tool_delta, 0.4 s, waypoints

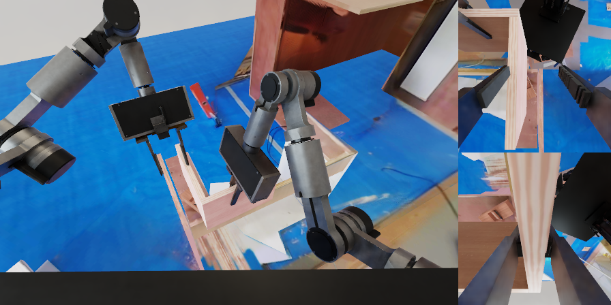R 5 499 280, -22 97 -13, 45 -1 -90, 15. L -138 424 329, 23 86 -45, -89 1 -45, 59. Base. Camera 1281, 0 75 66, 100 0 0

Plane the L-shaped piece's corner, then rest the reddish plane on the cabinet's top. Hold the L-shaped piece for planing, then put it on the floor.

R467514506500500499485 L500500500500500500501 B500500501
